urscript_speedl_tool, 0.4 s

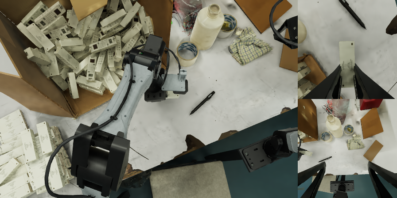R 367 449 331, -16 88 45, 94 -1 35, 98. L 46 690 246, 33 94 -1, 0 -1 -100, 27. Camera 754, 0 95 31, 100 0 0

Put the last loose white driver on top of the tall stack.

speedl(in_tool([0.000, 0.000, 0.000, 0.00, 0.00, 0.00]), a=5) # right
rq_move(0) # right
speedl(in_tool([-0.058, 0.069, -0.048, 0.10, 0.01, -0.39]), a=5) # left
rq_move(214) # left
